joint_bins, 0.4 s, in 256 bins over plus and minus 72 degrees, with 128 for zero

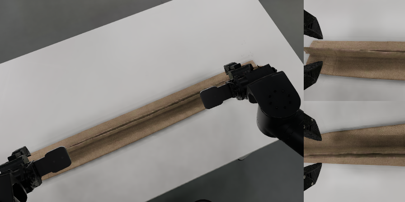R joints 7 -36 15 -100 65 24 58, 402 -406 56, 38 -21 -90, 92 -1 39, 47. L joints -24 46 -64 -110 -33 57 -44, 417 224 58, 38 0 -92, -92 -1 -38, 46. Camera 124 -4 953, 33 -16 -93, -43 -90 0

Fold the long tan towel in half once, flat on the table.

140 127 126 123 128 130 124 129 137 131 127 122 128 131 134 129
